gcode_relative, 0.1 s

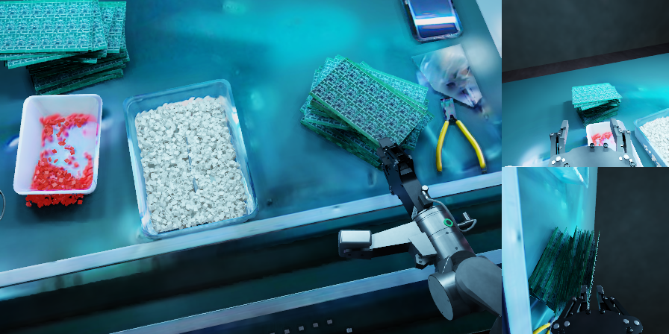R 463 -276 141, 96 13 -27, 27 4 96, 16. L 572 346 286, 94 -24 -24, -25 -97 -3, 70. Camera 162 5 982, 34 -7 -94, -19 -98 0

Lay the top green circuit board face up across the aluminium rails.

T1 G91 G1 X1.1 Y0.4 Z4.3 A0.3 B-2.2 C0.1 S3.3
